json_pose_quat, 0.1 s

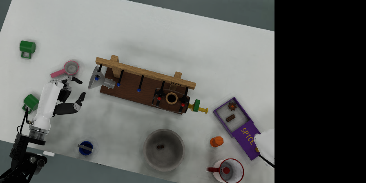R 365 -337 60, -8 10 -99, 80 60 0, 28, tips -57 132 162, -66 182 181, -59 123 127, -78 125 114, -99 131 105. L 375 216 112, 59 -79 -17, 80 53 29, 25, tips 5 121 196, 6 179 201, 20 129 150, 41 136 144, 62 141 138. Camera 199 -2 1002, 23 7 -97, 28 -96 0
{"right": {"position": [0.365, -0.337, 0.060], "rotation": [0.057, -0.449, -0.892, -0.027], "gripper": 0.028, "thumb": [-0.057, 0.132, 0.162], "index": [-0.066, 0.182, 0.181], "middle": [-0.059, 0.123, 0.127], "ring": [-0.078, 0.125, 0.114], "little": [-0.099, 0.131, 0.105]}, "left": {"position": [0.375, 0.216, 0.112], "rotation": [0.613, 0.440, 0.625, -0.201], "gripper": 0.025, "thumb": [0.005, 0.121, 0.196], "index": [0.006, 0.179, 0.201], "middle": [0.020, 0.129, 0.150], "ring": [0.041, 0.136, 0.144], "little": [0.062, 0.141, 0.138]}}

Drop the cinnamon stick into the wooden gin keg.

{"right": {"position": [0.385, -0.317, 0.075], "rotation": [0.017, -0.420, -0.907, -0.009], "gripper": 0.036, "thumb": [-0.057, 0.133, 0.162]}, "left": {"position": [0.369, 0.223, 0.113], "rotation": [0.612, 0.440, 0.626, -0.201], "gripper": 0.032}}
